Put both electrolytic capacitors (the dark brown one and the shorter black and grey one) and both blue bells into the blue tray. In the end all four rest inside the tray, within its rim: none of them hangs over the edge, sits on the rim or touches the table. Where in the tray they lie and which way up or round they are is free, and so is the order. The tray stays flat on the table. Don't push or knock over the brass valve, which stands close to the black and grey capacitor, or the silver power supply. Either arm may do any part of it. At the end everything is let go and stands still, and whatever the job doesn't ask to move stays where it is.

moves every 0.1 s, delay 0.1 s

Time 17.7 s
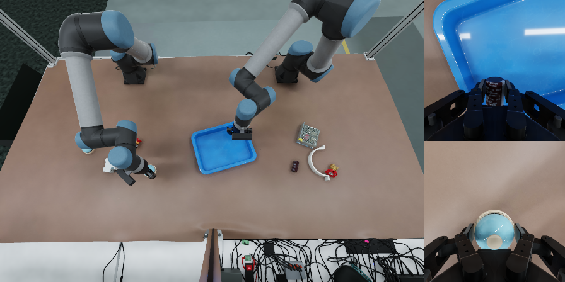C570 R417718287500600500424500564061 L531717335501600500400501504029

R615500547
R636500566
R602500553
R616500569500498500490
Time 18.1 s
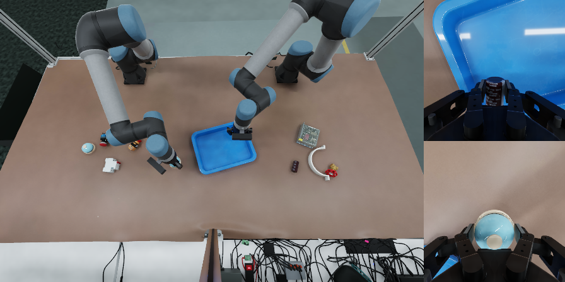C570 R449719299500600500423500564061 L531717335501600500400501504029

R586500553
R592500563
R587500564
R574500557
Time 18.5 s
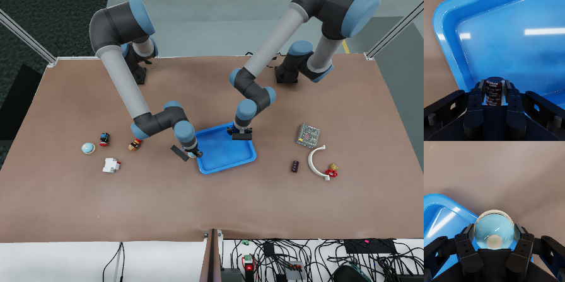C570 R472719314500600501422499563061 L531717335501600500400501504029

R553499542
R533499527
R518498514
R510498507
